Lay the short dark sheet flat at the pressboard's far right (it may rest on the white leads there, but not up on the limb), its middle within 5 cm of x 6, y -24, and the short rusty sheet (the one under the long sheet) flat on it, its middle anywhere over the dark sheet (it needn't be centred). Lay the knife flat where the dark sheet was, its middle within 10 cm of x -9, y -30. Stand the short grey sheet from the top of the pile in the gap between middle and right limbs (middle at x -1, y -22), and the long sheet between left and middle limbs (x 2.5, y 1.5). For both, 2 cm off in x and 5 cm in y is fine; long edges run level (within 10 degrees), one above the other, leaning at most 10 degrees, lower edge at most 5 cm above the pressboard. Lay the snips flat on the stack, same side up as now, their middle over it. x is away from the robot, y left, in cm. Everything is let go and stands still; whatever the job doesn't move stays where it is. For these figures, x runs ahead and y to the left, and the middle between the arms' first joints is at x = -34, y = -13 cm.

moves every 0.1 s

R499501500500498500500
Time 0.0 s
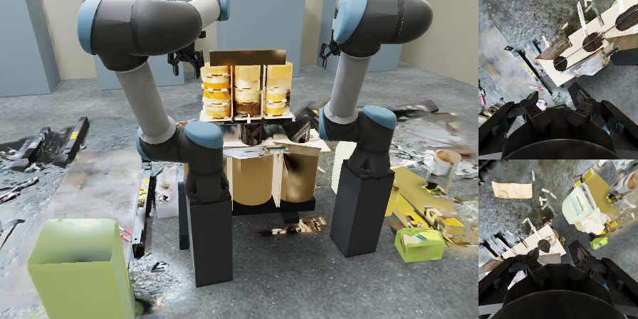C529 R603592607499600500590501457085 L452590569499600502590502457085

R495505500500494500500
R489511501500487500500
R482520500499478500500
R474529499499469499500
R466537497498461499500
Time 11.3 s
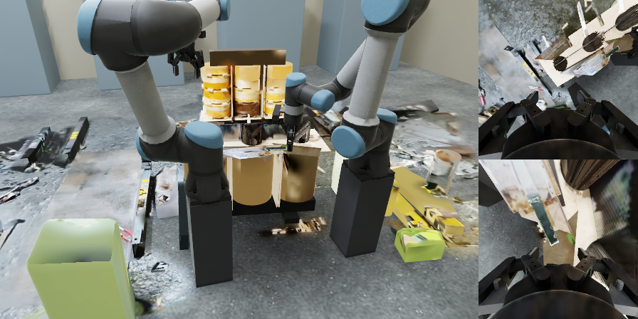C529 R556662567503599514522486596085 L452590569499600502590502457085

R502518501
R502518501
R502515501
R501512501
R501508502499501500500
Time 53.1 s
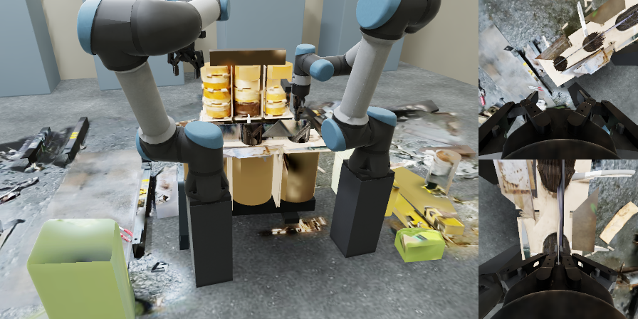C529 R565642595499600508489491599003 L452590569499600502590502457085

R500500500500500499514
R500500500500500499513
R500500501500500500513
R500500501500500500513
R500497501500500500508
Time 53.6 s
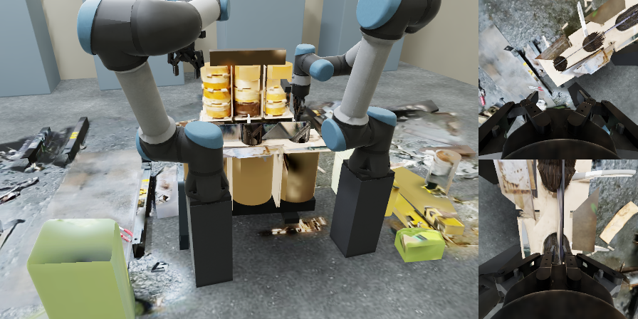C529 R565642595499600508489491599017 L452590569499600502590502457085

R500494501
R500486501
R500478502
R496474497509499501524
R493472493517498503524
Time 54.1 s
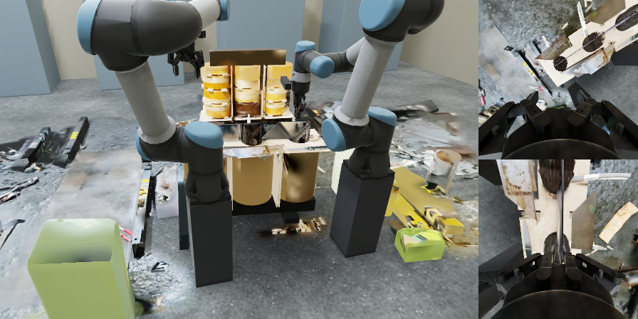C529 R565638595499600510489490599016 L452590569499600502590502457085

R493478493516498503524
R495484494513499502524
R497491496508499501517
R499495498504500501500
R499497500
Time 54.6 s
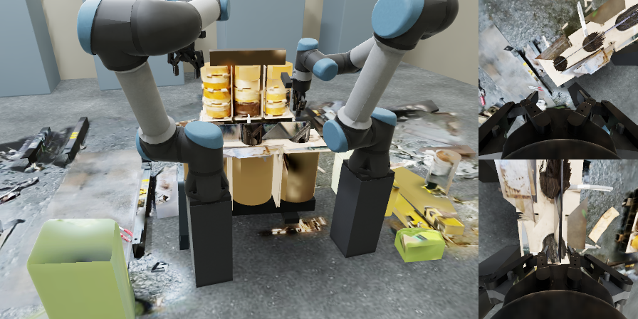C529 R563633593497598521488478597040 L452590569499600502590502457085

R500499500
hold
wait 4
L499501502
L497505509500498500500
L492511519500495500500
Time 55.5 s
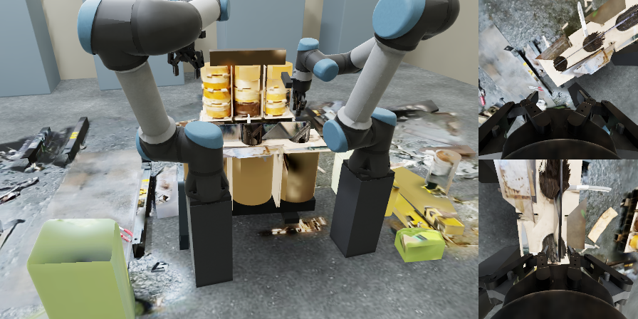C529 R563633593496597522488477597040 L452590569499600502590502457085

L486520532500491500500
L478530544500487500500
L469542556500483500500
L458554564500480500500
L446568569500477500500
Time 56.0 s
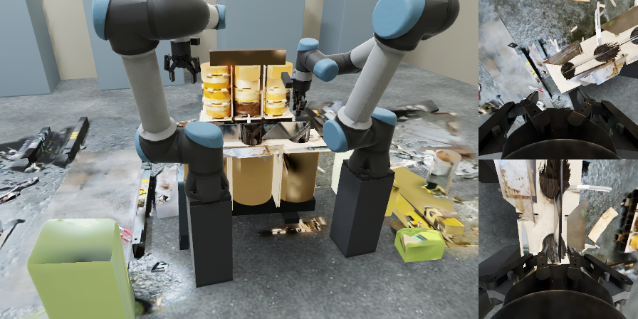C529 R563633593496597522488478597040 L445600582499600501595501470085

L433583570500474500500
L444568553500479500500
L435579549500477499500
L424592543500476499500
L438576532500480499500
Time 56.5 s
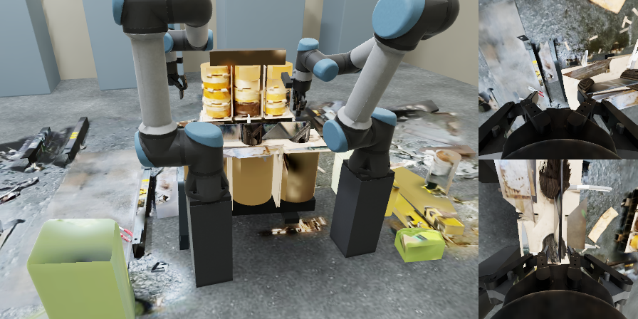C529 R563633593496597522488478597040 L426624599499600500600501493085

L425593527500477500500
L415609518500475500500
L430590512500479500500
L419608501501476500500
L440581497501482500500
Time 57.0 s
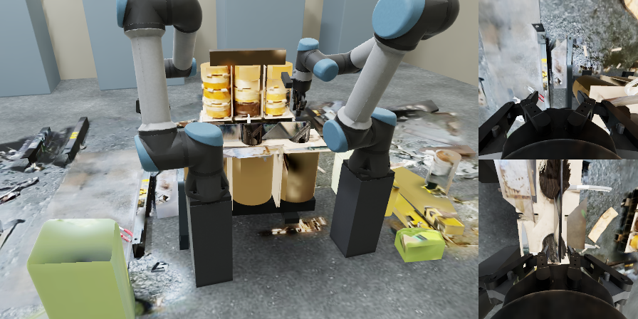C529 R563633593496597522488478597040 L404652605499600500599501517085

L430599486500479500500
L422617472500476500500
L436597474500480500500
L432613460500477500500
L451584467500483500500
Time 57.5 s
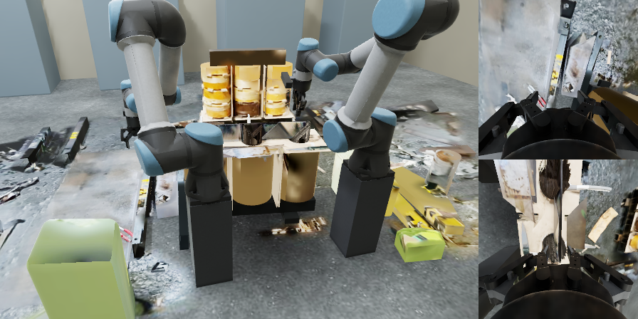C529 R563633593496597522488478597040 L384683598499600500593501538085

L448598453500480500500
L447611438500478500500
L458591447500482500500
L459600434500480500500
L465603425500479499500
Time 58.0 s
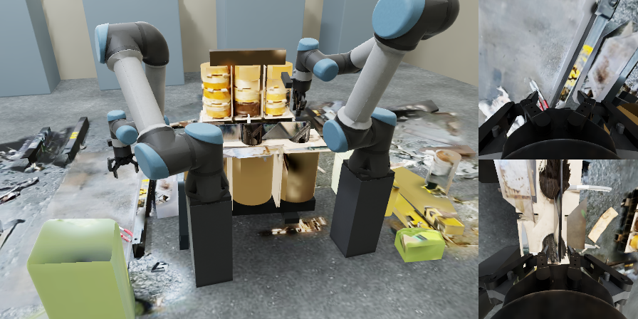C529 R563633593496597522488478597040 L371712582500600500583501555085

L474581439500483500500
L479584432500482500500
L485582430500482500500
L490580427500483500500
L494575430500484500500
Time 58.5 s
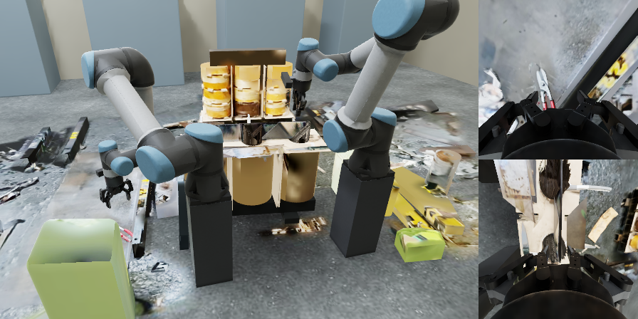C529 R563633593496597522488478597040 L365737561500600499572500570085

L498562439500486500500
L500546454500490500500
L500530469500493500500
L500518482501496500500
L500510490
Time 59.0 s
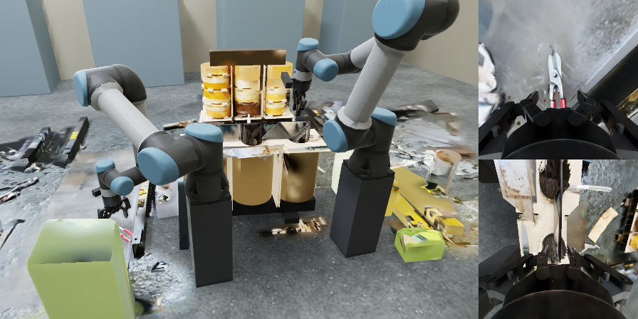C529 R563633593496597522488478597040 L364750549500600500564500576085

L499505495
L499503498
L499502499
L500501499
hold
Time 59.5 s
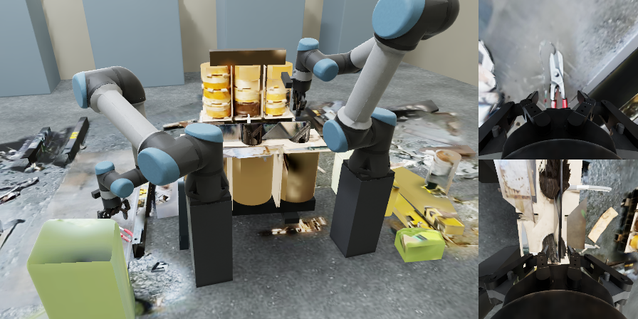C529 R563633593496597522488478597040 L364751548500600500564500577085

R499501499501500499500
R495504497502500498500
R489508493503500495500
R482514488505500493500
R474520482507500491500
R466524476510499490500
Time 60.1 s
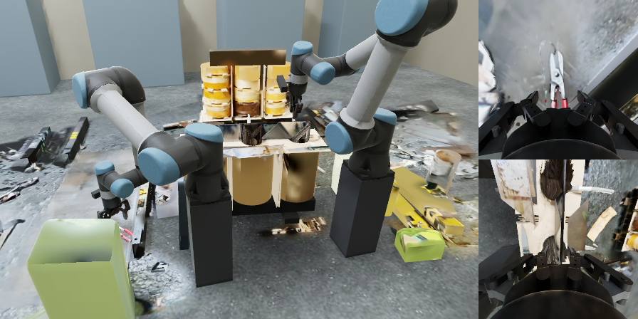C529 R559636591501596526487474596040 L364751548500600500564500577085

R460528469514499489500
R454529461518499490500
R450530452523498492500
R448529444526497495500
R448527436529496499500
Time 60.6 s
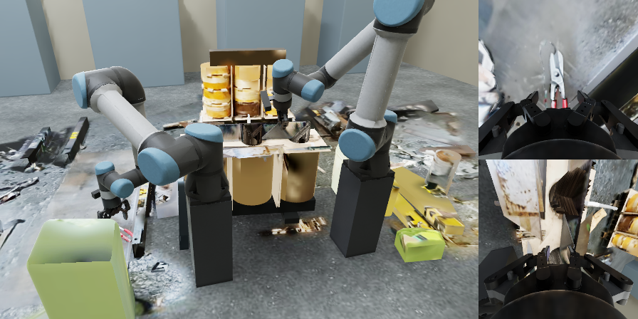C529 R545644579509589545482457589040 L364751548500600500564500577085

R451524429530495504500
R455521423530493508500
R461517420529492512500
R468514420527491514500
R475510424524491516500
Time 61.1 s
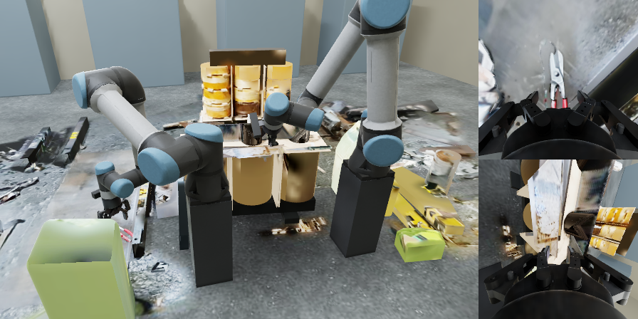C529 R532649557499572570482431570040 L364751547500600500564500577085

R482508431520491516500
R489506442516492514500
R494504457512494511500
R498503472507496507500
R500502484504498504500
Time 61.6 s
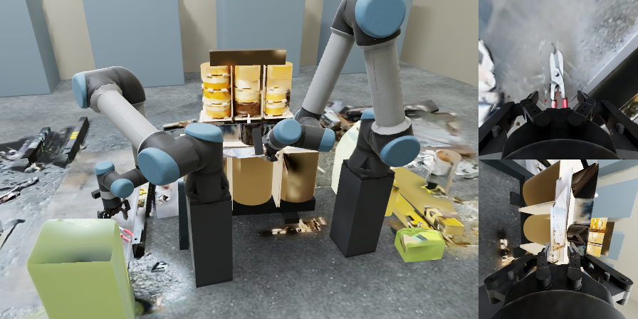C529 R527650541484559579488419557040 L364751547500600500564500577085

R501502492
R502502496
R502502498
R502502499
R502502500
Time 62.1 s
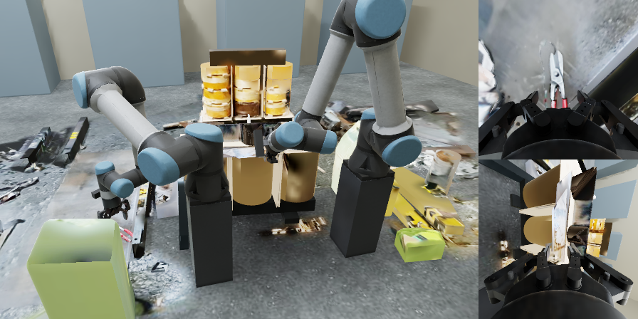C529 R528651539483558580489418556040 L364751548500600500564500577085

R501502500
hold
hold
hold
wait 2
R497504503504500501484
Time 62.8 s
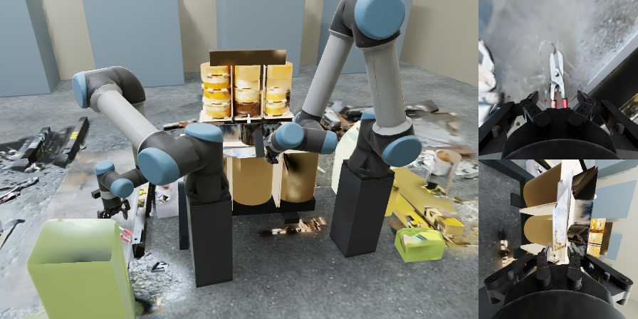C529 R528651540483557580488418556040 L364751548500600500564500577085

R494508505507500501484
R492512507511500502484
R489515508513500503490
R488516508514500503491
R488517508514500503500
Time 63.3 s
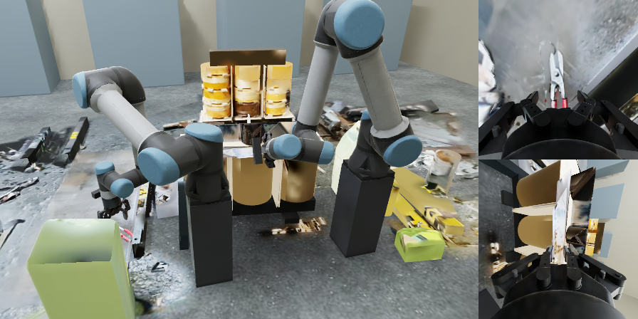C529 R526655542482548586490412547024 L364751548500600500564500577085

R488517508515500503500
R488517509515500504500
R488517510514501504500
R489516510513501503500
R491513508510501503500
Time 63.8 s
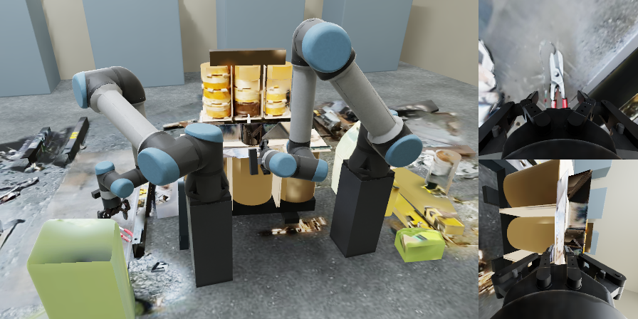C529 R522660544481535592493406534024 L364751548500600500564500577085

R493510510507500502500
R494508511504500501500
R495506513
R496505512
R497504512
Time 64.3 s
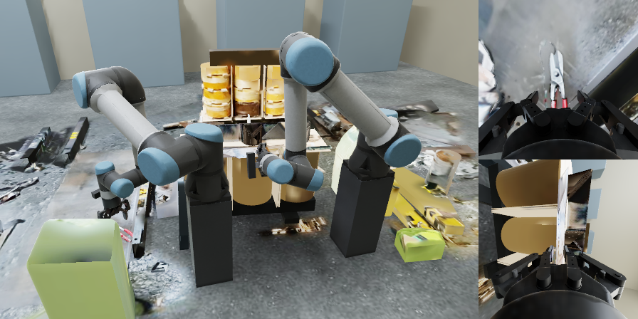C529 R521663547481530593494405529024 L364751548500600500564500577085

R497503509
R498502507
R498502505500500501476
R498501503500500501476
R498501502500500501476
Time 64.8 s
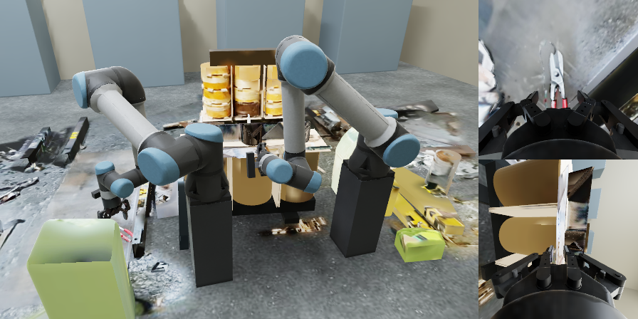C529 R521663549481530594494405529020 L364751548500600500564500577085

hold
R499500501500500500484
hold
hold
hold
